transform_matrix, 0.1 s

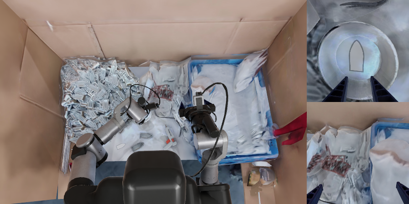R 445 -222 286, 82 12 -56, 14 -99 -1, 103. L 453 56 55, 20 -7 -98, -93 -32 -17, 34. Camera 61 -31 1369, 34 0 -94, -3 -100 -1
right matrix: 0.557 0.135 0.819 0.445 0.071 -0.991 0.115 -0.222 0.827 -0.006 -0.562 0.286; gripper: 0.103
left matrix: 0.301 -0.933 0.196 0.453 -0.946 -0.319 -0.066 0.056 0.124 -0.165 -0.978 0.055; gripper: 0.034

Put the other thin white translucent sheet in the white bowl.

left matrix: 0.313 -0.936 0.162 0.425 -0.943 -0.326 -0.060 0.073 0.110 -0.134 -0.985 0.066; gripper: 0.033
